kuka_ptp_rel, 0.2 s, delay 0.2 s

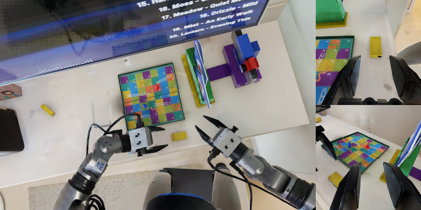R joints -21 -67 45 -39 45 -1 -10, 246 -35 98, 63 75 -22, 77 -62 11, 30. L joints -8 62 -11 -26 -33 19 -48, 210 76 37, 18 -85 -49, -98 -21 0, 41. Camera 156 -6 850, 18 12 -98, 3 -99 -12

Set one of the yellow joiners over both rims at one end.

R: GRIP(30.6)
L: PTP_REL {A1 -3.28, A2 -3.20, A3 -4.98, A4 -0.02, A5 3.03, A6 2.37, A7 2.62}
L: GRIP(42.4)
